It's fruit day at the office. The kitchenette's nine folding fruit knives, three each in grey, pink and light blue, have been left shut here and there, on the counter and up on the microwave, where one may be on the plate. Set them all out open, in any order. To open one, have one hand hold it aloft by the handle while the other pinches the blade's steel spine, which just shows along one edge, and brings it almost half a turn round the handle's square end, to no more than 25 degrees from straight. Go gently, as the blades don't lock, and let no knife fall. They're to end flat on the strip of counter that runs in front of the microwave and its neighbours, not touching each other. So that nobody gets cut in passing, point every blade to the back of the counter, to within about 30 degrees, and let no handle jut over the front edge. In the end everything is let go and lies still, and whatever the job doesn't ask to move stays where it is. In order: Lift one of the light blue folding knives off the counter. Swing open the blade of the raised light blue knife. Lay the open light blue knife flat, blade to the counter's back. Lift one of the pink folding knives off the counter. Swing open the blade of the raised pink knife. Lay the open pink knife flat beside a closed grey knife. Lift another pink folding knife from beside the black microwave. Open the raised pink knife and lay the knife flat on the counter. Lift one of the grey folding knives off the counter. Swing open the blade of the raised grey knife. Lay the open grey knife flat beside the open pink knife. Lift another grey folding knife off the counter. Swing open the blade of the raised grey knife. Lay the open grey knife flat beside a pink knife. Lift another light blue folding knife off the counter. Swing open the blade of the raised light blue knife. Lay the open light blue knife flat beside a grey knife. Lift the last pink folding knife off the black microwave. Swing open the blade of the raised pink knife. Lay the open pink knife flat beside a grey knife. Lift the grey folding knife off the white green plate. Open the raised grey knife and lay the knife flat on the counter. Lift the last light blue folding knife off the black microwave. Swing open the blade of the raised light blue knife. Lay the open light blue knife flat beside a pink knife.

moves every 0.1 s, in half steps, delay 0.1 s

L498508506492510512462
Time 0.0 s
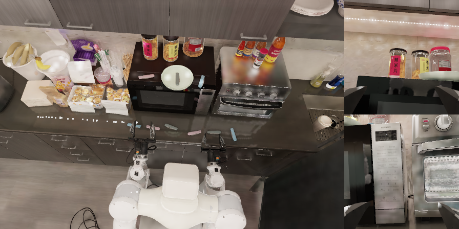C560 R568771384501481598600507501076e554779241 L470736384506452588599495491076e451777247

L498516511484518523462
L490524515484518528476
L488532521483520529495
L484544528482518531500
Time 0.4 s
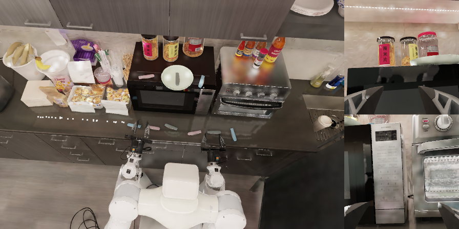C560 R568771384501481598600507501076e554779241 L469741386523464590597508478038e440775249

L480546530484516530500
L479550532483516529500
L476550532482516531500
L476548532483514532500
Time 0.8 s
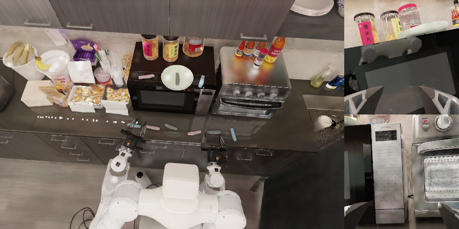C560 R568771384501481598600507501076e554779241 L466749391539481590591523465038e428771254

L474548531483514532500
L477548528482514531500
L474546528482514531500
L476542525482514531500
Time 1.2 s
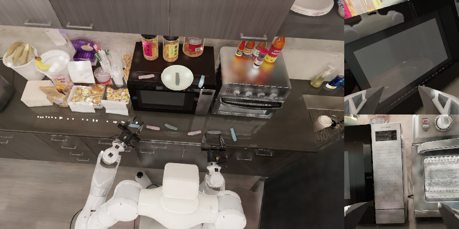C560 R568771384501481598600507501076e554779241 L461759398551503586579538452038e415766262

L474540524483512532500
L477538520483512532500
L478538519481512533500
L479534517481512533500
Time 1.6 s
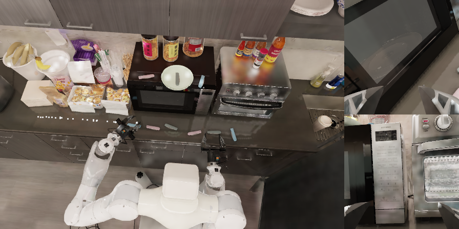C560 R568771384501481598600507501076e554779241 L456769403556529577561548437038e404756274

L479532517481512533500
L479530513481512533500
L479528510481512533500
L480528508481512533500
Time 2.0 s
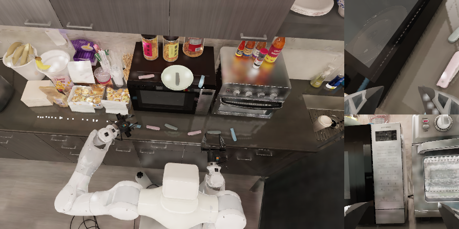C560 R568771384501481598600507501076e554779241 L453775406553552567543551426038e397743285

L480526508479510532500
L481526507479510532500
L481524504479510532500
L486522503479510532500
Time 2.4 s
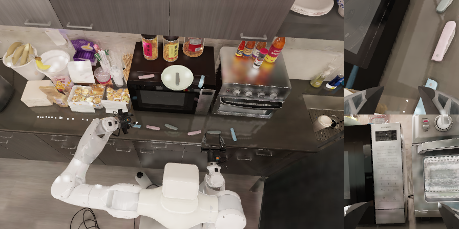C560 R568771384501481598600507501076e554779241 L448779407543573553525547415038e395735297

L491518503480510530500
L493518503478510529500
L493516503478510529500
L494514501478510529500
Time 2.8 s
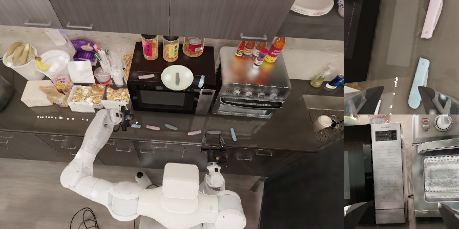C560 R568771384501481598600507501076e554779241 L445782408527588538508537408038e400737310

L494514501480510530500
L494514501480512530500e528474559
L496514499478512529500e521440558
L491514499477510530500
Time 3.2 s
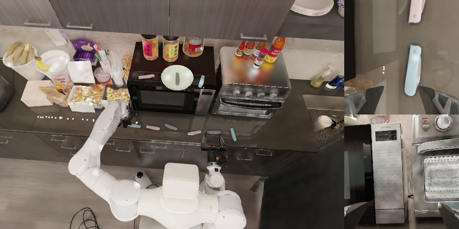C560 R568771384501481598600507501076e554779241 L444784408512596525495526403038e406736321

L492516497476508532500
L494516498476508532500
L491516499476510532500
L492510497487506520500
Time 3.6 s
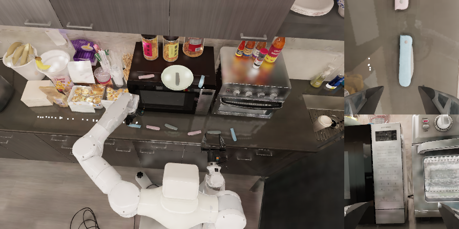C560 R568771384501481598600507501076e554779241 L444786408489599507483505402038e413719334

L494504498496500507500
L497502498
hold
hold
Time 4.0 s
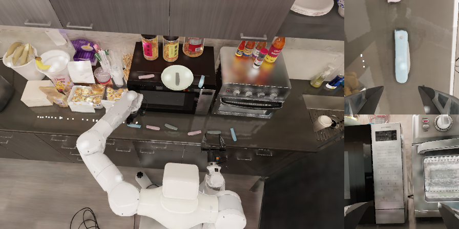C560 R568771384501481598600507501076e554779241 L443787408483599503482500402038e416714337

hold
L498506499
L494512501
L494512501
L493512500e502480501
L493514500e503474502
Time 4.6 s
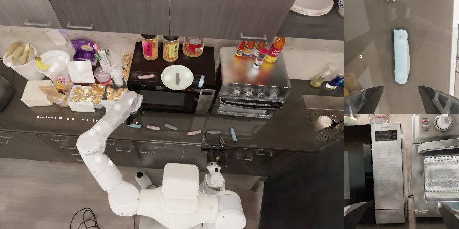C560 R568771384501481598600507501076e554779241 L442788408484599503482500402038e416714338

L491512499501498503500
L494512498
L496512502
L496512499e505486503
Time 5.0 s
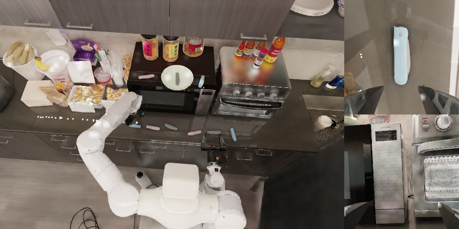C560 R568771384501481598600507501076e554779241 L441791408483599503482500402038e417711338

L494512501e507480504
L492512502499498502500
L493512500
L494510501
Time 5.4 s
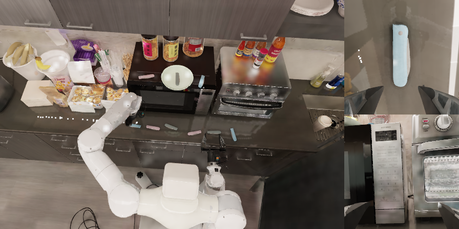C560 R568771384501481598600507501076e554779241 L440793408483598502483499401038e417709338

L494512501
L496512499e503486502
L496512499e506484502
L492512502
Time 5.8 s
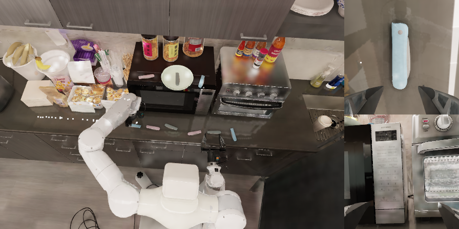C560 R568771384501481598600507501076e554779241 L439795408483599502484499401038e418709338

L493512500500498500500
L494512501
L494514501
L496512499
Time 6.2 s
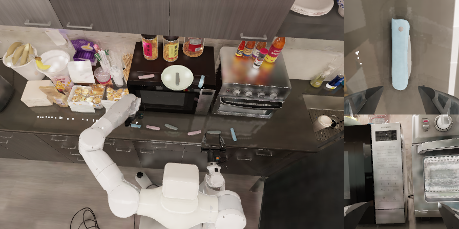C560 R568771384501481598600507501076e554779241 L438797408483599502484499401038e418708339

L496510499e505490503
L493512500500498500500e505488503
L492510502
L493512500
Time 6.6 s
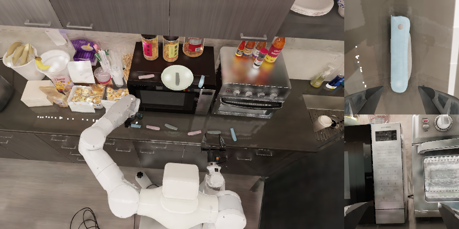C560 R568771384501481598600507501076e554779241 L437800408483599502485499401038e419708339

L494514501
L494512501
L497508501
L500506500
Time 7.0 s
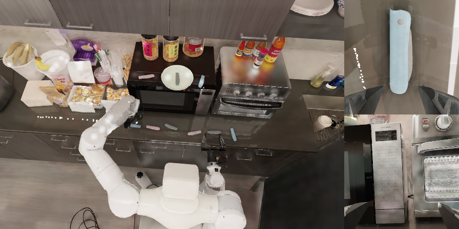C560 R568771384501481598600507501076e554779241 L436802408483599502485499401038e419709339

L500508500
L500508500
L500508500e507492504
L500508500e507490504
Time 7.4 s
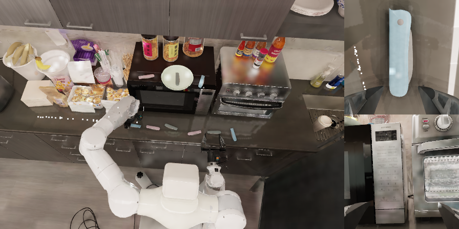C560 R568771384501481598600507501076e554779241 L436803408483599502485499401038e419709339

L497506501
L497508501
L500500500
L500500500
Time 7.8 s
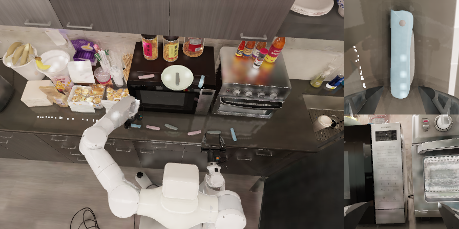C560 R568771384501481598600507501076e554779241 L436803409483599502485500401038e420708340

hold
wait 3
R498498499506502484500 L500502500500500500462
R497498498511504469500 L500502500500500500462
R495500497513504466500 L500500500500500500477
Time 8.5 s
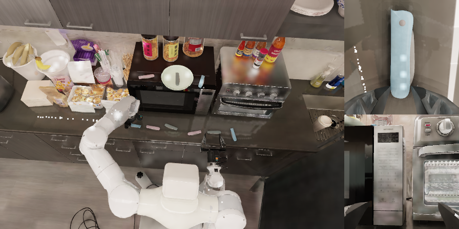C560 R568771383500479598600502500076e555779241 L436803409483599502485499401023e420708340

R492498497513502466500 L500500500500500500480
R492498497513502466500 L500500500500500500480
R493496496516504465500 L500500500500500500480
R490496493516504465460 L500470500
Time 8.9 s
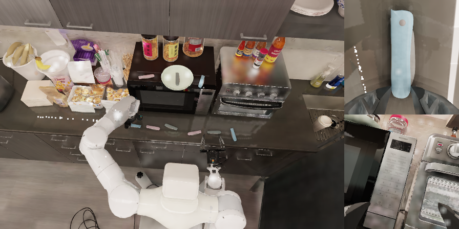C560 R566770382495467594596473496076e557780242 L436803409483599502485500401020e420707340

R488498492515502467460 L500440500
R495498497509502482460 L501456503
R495498497509502482476 L507476497508494491490
R486494493516502470489 L512474489514486483490
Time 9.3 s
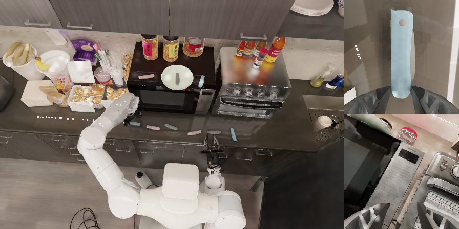C560 R564769381489460591589455491026e558781244 L437795409484599503486501401020e418704338

R486496493516504465500 L527466489516482480490
R487496494517504468500 L539468485516484480490e460490459
R486494493518502469500 L552468484516486480490
R484496494518502469500e530506513 L557470480515486481490
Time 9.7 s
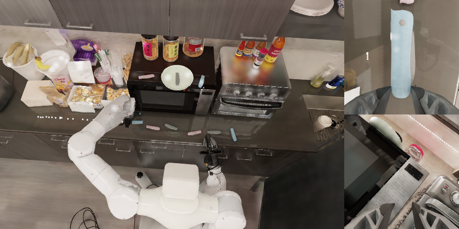C560 R560768379479453586575436483019e558782247 L443789406497599513500513401020e410703330

R483496496518504469500e541506511 L564474480515486481490
R479500496517502468500 L567474482517486482490
R487500498511500481500 L543484486509492489490
R489498498511500481500 L543484486507494490490
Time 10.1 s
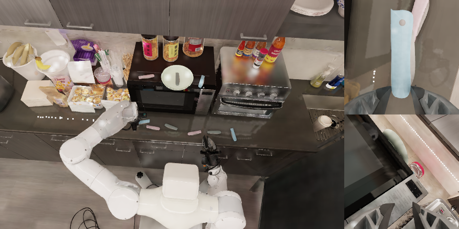C560 R556767378470448580559424473019e564783249 L455784403507597524512523403020e405704324

R485496497515502474500e548500511 L557480487512488486490
R491498499512502482500e550498507 L548484486509494489490
R482502498511500481500 L548486486509494489490
R481500499515502474500 L559482487512488486490
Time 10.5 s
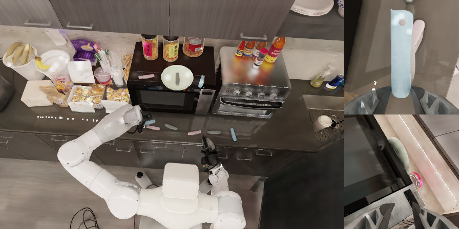C560 R554767377463446576547419465019e570783251 L465781400513594530521528406020e404706323

R487498501513502480500 L549486485508494491490
R487500501512502482500 L548486486508494491490
R483500501515502474500e530500516 L561484485511490488490
R487500501512500479500e527498513 L551486486508494491490
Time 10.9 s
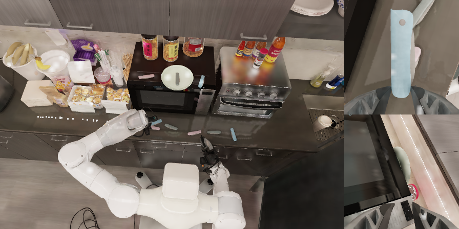C560 R551767377455445571532416456019e574784254 L476778398518591538530532410020e404709323

R486500500513500480500 L548490486508494491490
R483500501517504475500 L559488484511490488490
R489500502512502482500 L550490483508494491490
R488500504512502482500 L551490486508494491490
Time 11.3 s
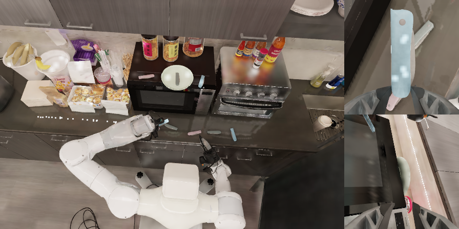C560 R548767377447446566518417447019e578784257 L487776395523586545539535415020e405707325

R483500503517504475500 L561486485511490488490e519494522
R487498501513502480500 L552488484507494490490e518480519
R488500504513502480500 L548492486508494491490
R484500506518502473500 L561490485513490487490
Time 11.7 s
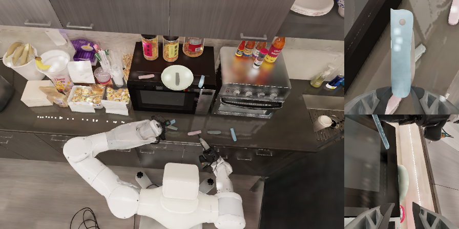C560 R545767377441449562504421438019e581783260 L497773393526581552547537420020e408706329

R488498504512502482500 L550492483508494491490
R488498504515502481500 L549490485509492489490e528486526
R482500505521504473500 L562486486513488485490e539490536
R489498505512502482500 L543496483507494493490
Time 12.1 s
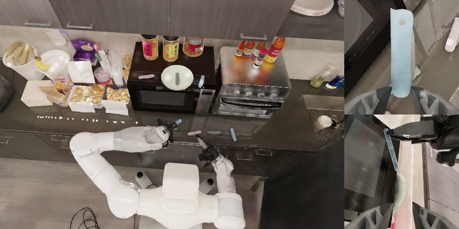C560 R543768378434452557490430430019e584783263 L509771391528574561557538427020e414706334

R488498504512502482500 L538496487509492489490
R483500508519504472500 L551488488514486483490
R482494509523506470500 L554492481514488483490
R482494509523506470500 L548492486517486482490
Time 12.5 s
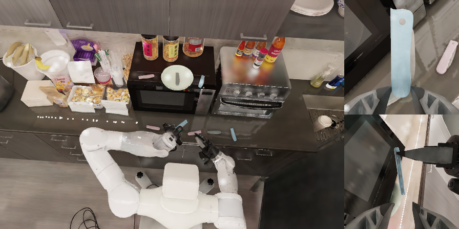C560 R540768380428457555478439424019e586783266 L517770389529567568566538435020e420708340

R481494511523506470500 L533496491518486481490
R481492511523506470500 L523496491516486480490
R477488513513504485500e515496517 L509500494507492490490
R476486515e506498516 L504500493
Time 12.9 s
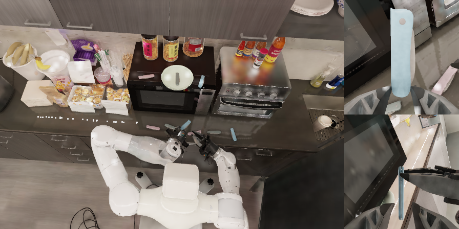C560 R536767382422466552462460417019e589782269 L524769388529553580578534448020e428714346

R475490512
R481490511
R487492508
R488494507 Le504484501
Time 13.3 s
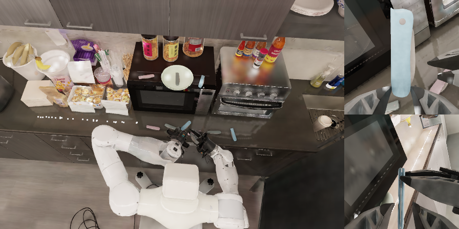C560 R532765385422466552461461416019e589782272 L524769387529553580579534448020e429714346

R488494507 Le506482502
R486494507
R487494508
R488494507
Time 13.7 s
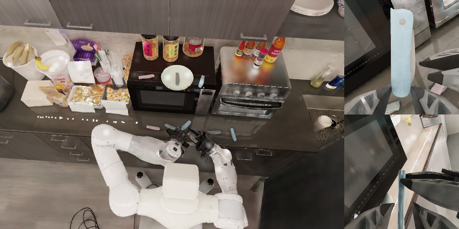C560 R530764386422466552461461416019e589782273 L524768388529553580579534449020e429712346

R493498503
R497500501
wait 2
R497500505
R496500509
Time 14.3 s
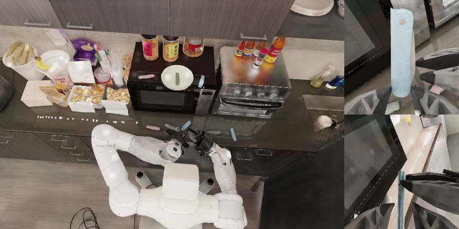C560 R529764387422466552461461416019e588783274 L524769387530553580579534448020e429712346

R497500508
hold
hold
hold
